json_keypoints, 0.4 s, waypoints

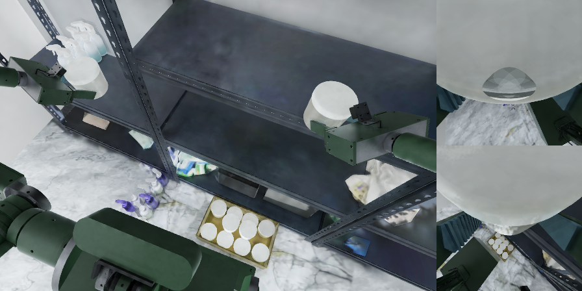R 426 -238 1111, 59 49 -65, 63 -77 -1, 81. L 376 438 1016, 63 -24 -74, -36 -93 0, 81. Camera 37 -109 1578, 46 17 -87, 34 -94 0
{"right": {"points": [355.5, -296.3, 1188.4, 393.7, -198.4, 1111.4, 457.9, -277.0, 1110.0]}, "left": {"points": [300.7, 466.9, 1105.5, 357.6, 391.0, 1016.2, 394.0, 485.1, 1016.5]}}

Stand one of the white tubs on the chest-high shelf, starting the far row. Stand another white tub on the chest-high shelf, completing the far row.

{"right": {"points": [479.7, -205.6, 1190.8, 529.7, -122.5, 1113.8, 569.1, -169.3, 1113.2]}, "left": {"points": [298.8, 457.3, 1116.3, 363.8, 400.4, 1027.7, 384.7, 457.2, 1027.2]}}
